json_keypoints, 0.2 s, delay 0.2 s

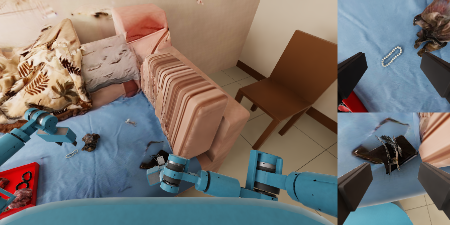R 395 18 111, 58 10 -81, 31 -94 10, 59. L 543 547 76, 16 4 -99, -2 -100 -5, 72. Base. Camera 60 -1 859, 68 -1 -74, -1 -100 1
{"right": {"points": [325.8, 5.8, 208.4, 382.6, 55.1, 107.0, 407.1, -19.1, 115.0]}, "left": {"points": [523.5, 541.9, 194.3, 542.3, 501.4, 73.8, 543.8, 593.0, 78.2]}, "base": [0.0, 0.0, 0.000]}

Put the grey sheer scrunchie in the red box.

{"right": {"points": [325.8, 5.5, 208.3, 382.7, 55.0, 107.1, 407.1, -19.1, 114.9]}, "left": {"points": [577.2, 460.5, 203.3, 593.0, 423.9, 81.1, 615.9, 512.1, 92.2]}, "base": [0.0, 0.0, -0.001]}
